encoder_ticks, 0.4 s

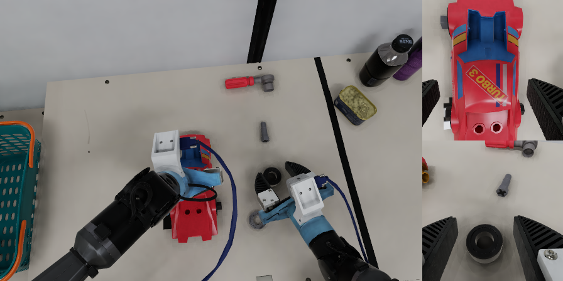R joints 14 85 -7 -2 -44 0, 308 -205 49, 84 23 -49, 26 -97 0, 61. L joints -49 102 -80 9 54 -51, 309 1 95, 30 -14 -94, -3 -99 13, 95. Camera 169 -44 723, 33 -3 -94, -11 -99 -1
2205,3010,1966,2028,1548,2050,61,1488,3210,1141,2155,2666,1466,95

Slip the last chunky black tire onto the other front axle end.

2205,3010,1966,2028,1548,2050,60,1478,3292,1060,2153,2738,1479,96
